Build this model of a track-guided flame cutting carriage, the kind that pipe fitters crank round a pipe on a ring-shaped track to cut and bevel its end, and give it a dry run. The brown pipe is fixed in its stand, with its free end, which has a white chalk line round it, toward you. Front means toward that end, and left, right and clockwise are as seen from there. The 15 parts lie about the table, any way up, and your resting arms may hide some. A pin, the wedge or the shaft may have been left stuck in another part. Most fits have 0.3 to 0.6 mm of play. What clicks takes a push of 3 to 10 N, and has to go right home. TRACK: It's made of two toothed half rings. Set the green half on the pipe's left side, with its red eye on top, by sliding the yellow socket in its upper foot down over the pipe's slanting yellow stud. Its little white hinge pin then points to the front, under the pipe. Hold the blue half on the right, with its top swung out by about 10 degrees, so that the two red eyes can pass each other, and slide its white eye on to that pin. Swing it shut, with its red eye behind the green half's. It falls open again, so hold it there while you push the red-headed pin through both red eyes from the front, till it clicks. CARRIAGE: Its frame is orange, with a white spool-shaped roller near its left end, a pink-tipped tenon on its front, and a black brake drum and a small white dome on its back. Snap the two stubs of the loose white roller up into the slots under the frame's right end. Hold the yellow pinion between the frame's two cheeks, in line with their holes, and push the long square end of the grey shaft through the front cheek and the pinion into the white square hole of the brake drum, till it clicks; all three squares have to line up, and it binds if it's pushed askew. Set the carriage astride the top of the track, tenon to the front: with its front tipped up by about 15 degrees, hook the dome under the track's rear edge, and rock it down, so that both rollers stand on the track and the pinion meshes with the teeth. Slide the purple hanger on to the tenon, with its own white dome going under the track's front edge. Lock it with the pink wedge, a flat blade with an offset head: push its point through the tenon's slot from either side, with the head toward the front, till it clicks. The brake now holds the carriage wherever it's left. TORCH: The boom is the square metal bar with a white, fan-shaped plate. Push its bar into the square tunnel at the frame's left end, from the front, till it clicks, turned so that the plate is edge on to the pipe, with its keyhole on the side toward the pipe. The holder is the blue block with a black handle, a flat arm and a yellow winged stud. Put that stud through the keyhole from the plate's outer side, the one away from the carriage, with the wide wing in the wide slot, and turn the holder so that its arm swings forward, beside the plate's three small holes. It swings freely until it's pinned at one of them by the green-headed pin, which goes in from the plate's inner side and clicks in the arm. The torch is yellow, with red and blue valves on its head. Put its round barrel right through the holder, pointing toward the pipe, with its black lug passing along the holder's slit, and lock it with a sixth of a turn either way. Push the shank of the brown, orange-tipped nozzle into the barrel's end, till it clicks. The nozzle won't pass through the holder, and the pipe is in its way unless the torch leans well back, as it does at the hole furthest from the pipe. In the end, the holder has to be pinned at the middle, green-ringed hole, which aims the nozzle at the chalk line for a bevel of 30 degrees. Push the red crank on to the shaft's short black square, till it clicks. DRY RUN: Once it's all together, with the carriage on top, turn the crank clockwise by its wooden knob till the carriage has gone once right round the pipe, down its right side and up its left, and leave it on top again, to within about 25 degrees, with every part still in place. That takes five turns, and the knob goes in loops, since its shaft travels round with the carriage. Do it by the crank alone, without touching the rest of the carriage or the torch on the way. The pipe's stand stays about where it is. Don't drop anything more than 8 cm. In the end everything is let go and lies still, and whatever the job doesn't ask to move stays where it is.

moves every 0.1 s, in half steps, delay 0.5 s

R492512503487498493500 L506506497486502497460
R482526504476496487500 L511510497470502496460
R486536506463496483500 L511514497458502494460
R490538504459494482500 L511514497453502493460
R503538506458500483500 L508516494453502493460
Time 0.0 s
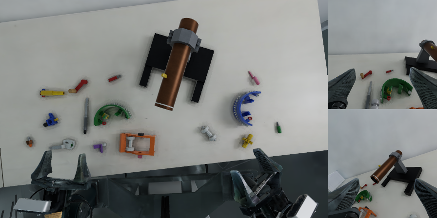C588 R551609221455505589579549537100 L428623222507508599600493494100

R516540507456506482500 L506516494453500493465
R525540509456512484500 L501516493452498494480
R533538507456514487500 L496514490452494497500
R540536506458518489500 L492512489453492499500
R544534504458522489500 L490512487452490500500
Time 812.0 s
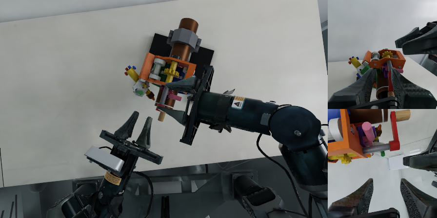C588 R498596257415548522468486406050 L486605249538510592591476465034

L442480507487504510500
L441484506487502510500
R499502490506494494500 L434490501486498511500
R497504480510488487500 L428498498482494513500
R497506475516482482500 L421502497480492517500
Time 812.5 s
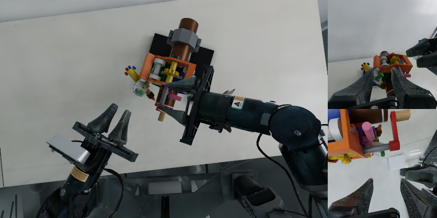C588 R498596257415548522468486406050 L475599253544517588589475461034

R497506472521478479486 L418506491479488518500
R500506472524476479486 L417510487479484518500
R501504473523478480493 L421512489479482516500
R503504475525478480500 L419514487479480516500
R506502475528476480500 L418514486479478516500
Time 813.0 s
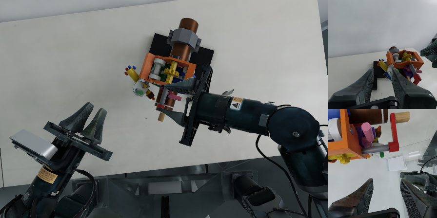C588 R498597256416550521470489405050 L460598253539530587591477467034

R506500477525478483500 L426512486482480513500
R506500477527478482500 L424514486480478514500
R507502479528476480500 L419516487477476514500
R507500482525478483500 L429512489482478513500
R507500484527478484500 L429514491480478514500
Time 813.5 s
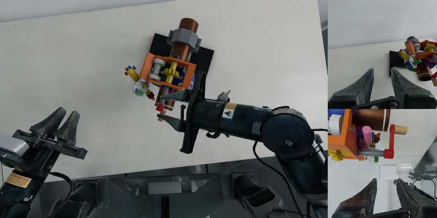C588 R497599252420558516482503402037 L444600251526545586596485479034

R506498486525480486500 L431516496480480514500
R506498486525480486500 L435516497482480513500
R506496489520484489500 L451512499486484508500
R508498489525480486500 L469508500490490504500
R510500484531476483500 L484504501494494503500
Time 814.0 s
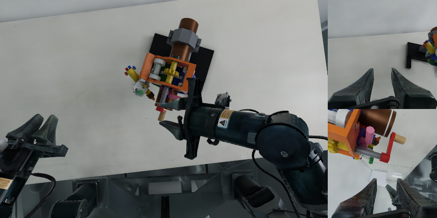C588 R498601248426566514501521402037 L427604248506558581600494496034

R510500484537470480500 L492500503
R510500484540468477500 L494498503
R511502486540466477500 L494498503
R513500487540466477500 L496498504
R513500490540466477500 L497498503
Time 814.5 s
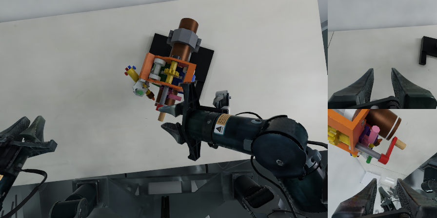C588 R499602246430570514515534407037 L418607247495565576600501506034

R511498492540466477500
R511498492538466479500
R511498492538466479500
R511496494538464479500
R511498494538464479500
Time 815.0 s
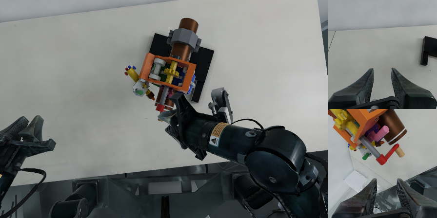C588 R500604244437576517540550424037 L417606247493566575600502507034

R513498496538464479500
R511496494538464479500
R511498497538464479500
R510498499538464479500
R510500499538464479500
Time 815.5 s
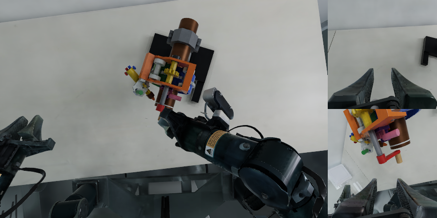C588 R501605243443580521561558446037 L417606247493566575600502508034

R510500499538464479500
R510500501538464479500
R508498503538464479500
R507496504528476486500
R506496503518486493500
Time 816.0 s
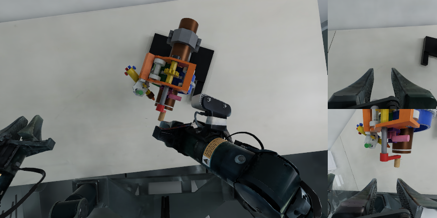C588 R502605242449582526580556480037 L417606247493566575600502508034

R504496504511494497500
R504496504507498499500
R504496504507498499500
R504496504506498500500
R503498503
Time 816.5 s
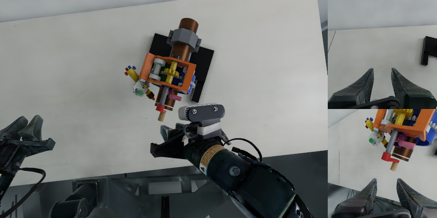C588 R503605241453583531588547508037 L417606247493566575600502508034

hold
hold
hold
hold
R503500500510490493500
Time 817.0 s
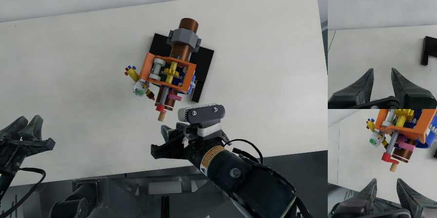C588 R504605242453582532588546512037 L417606247493566575600502508034

R501500499520478486500
R501500499528470480500
R500500497530466479500
R500500497530464479500
R501500499531464477500
R499500499530464476500
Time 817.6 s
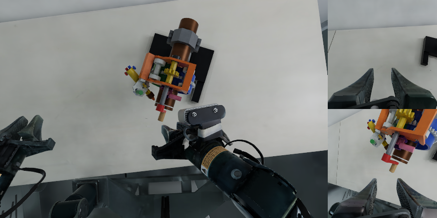C588 R504605242453582534588544516037 L417606247493566575600502508034

R499500499528466477500
R499500499528466477500
R499502499528466477500
R499500499530466476500
R499500499530466476500
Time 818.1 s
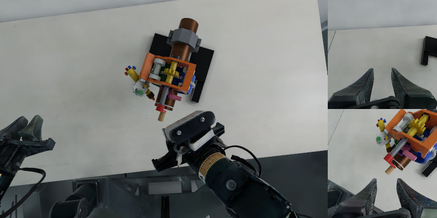C588 R504605242456581540586524545037 L417606247493566575600502508034

R496500499528466477500
R496500499528466477500
R496500499527466476500
R496500499528466475500
R496502499528466475500
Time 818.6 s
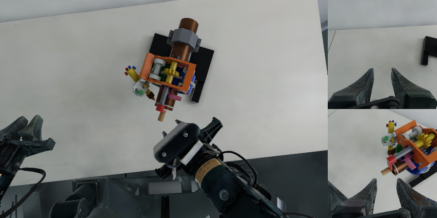C588 R504605242459579545574499568037 L417606247493566575600502508034

R496502499528466475500
R493502499528466475500
R493502499528466475500
R493502499527466473500
R494502497527466473500
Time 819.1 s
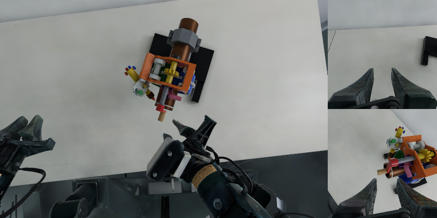C588 R503604242461577551552473581037 L417606247493566575600502508034

R494504497527468473500
R492504497525468475500
R492506497525468475500
R492506497527468473500
R492508497525468472500
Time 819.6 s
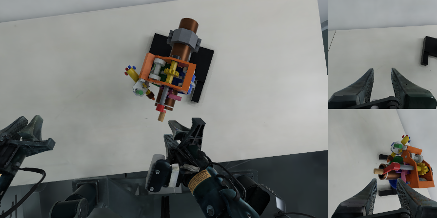C588 R502605241462574556524450583037 L417606247493566575600502508034

R492508497525468472500
R489510497525468472500
R487514496527468470500
R487516496527470470500
R489520497525470469500
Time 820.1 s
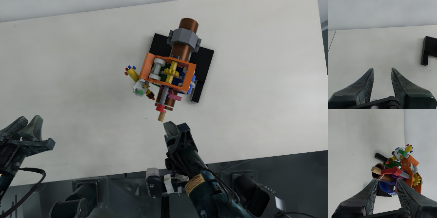C588 R500606241462570560493433574037 L417606247493566575600502508034

R487526499525472469500
R486534497524472468500
R486544497525474466500
R487548499523474466500
R490538501516482476500
